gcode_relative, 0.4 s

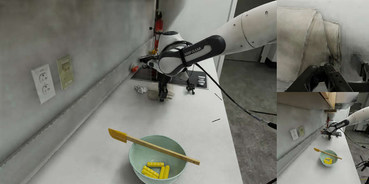R 795 -187 16, 11 -12 -99, -65 74 -16, 35. Camera 370 541 483, 55 -69 -46, -78 -63 2

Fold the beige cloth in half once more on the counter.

G91 G1 X-0.4 Y0.0 Z0.0 A0.0 B0.0 C0.0 S35.6
